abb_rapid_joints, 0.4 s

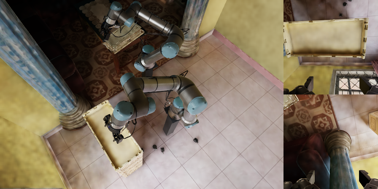R joints 39 -125 111 -99 -70 -40, 378 -412 1032, 50 -7 -86, 11 99 -2, 88. L joints 91 -80 47 -75 -95 -9, 583 417 1188, 31 -8 -95, -14 98 -13, 88. Camera 540 727 2162, -19 -41 -89, -91 42 0
T_ROB_R: MoveAbsJ [38.9,-125.4,111.3,-99.2,-70.2,-40.4], vmax, fine, tool0;
T_ROB_R: g_MoveTo 87.6;
T_ROB_L: MoveAbsJ [90.8,-79.5,46.7,-75.4,-95.2,-9.3], vmax, fine, tool0;
T_ROB_L: g_MoveTo 87.6;

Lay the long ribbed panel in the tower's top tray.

T_ROB_R: MoveAbsJ [18.4,-119.0,117.9,-112.1,-68.7,-38.2], vmax, fine, tool0;
